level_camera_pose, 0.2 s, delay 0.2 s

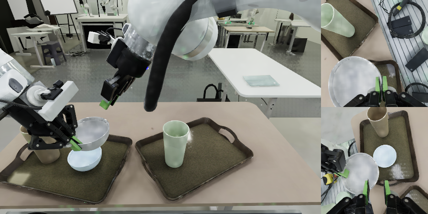R -142 259 423, -56 83 -3, 26 22 94, 31. L -208 321 321, 43 90 9, -26 21 -94, 6. Camera 545, 0 54 84, 100 0 0
R464565356444583497526522594031 L448580330543590509474521406006

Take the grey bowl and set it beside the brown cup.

R463567356445583497529522593031 L445580329543590509476521405000
